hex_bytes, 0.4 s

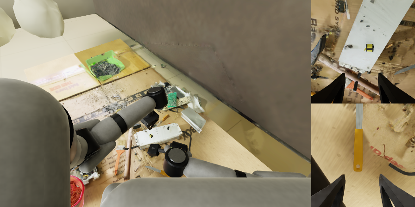R 75 640 255, -2 100 1, 31 -1 95, 47. L -40 597 435, 0 100 1, 66 1 -75, 44. Base. Camera 735, 0 72 70, 100 0 0

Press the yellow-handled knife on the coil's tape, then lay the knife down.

7EA7F181680B7ED7FC7847E28258207E27F68037FC800800800
